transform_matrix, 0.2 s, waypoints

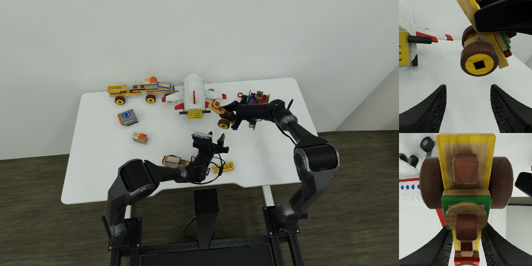R 399 -116 213, 39 76 -51, -91 40 -10, 31. L 328 -82 148, 83 -48 -28, -40 -87 30, 49. Camera -145 19 1007, 50 -3 -87, -7 -100 -1
right matrix: -0.126 -0.911 0.394 0.399 -0.505 0.400 0.765 -0.116 -0.854 -0.103 -0.510 0.213; gripper: 0.031
left matrix: 0.388 -0.398 0.831 0.328 0.136 -0.868 -0.478 -0.082 0.912 0.298 -0.283 0.148; gripper: 0.049

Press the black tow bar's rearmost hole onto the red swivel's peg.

right matrix: -0.128 -0.911 0.393 0.399 -0.504 0.401 0.765 -0.116 -0.854 -0.101 -0.510 0.213; gripper: 0.000
left matrix: 0.432 -0.507 0.746 0.332 -0.081 -0.846 -0.528 -0.084 0.898 0.168 -0.407 0.143
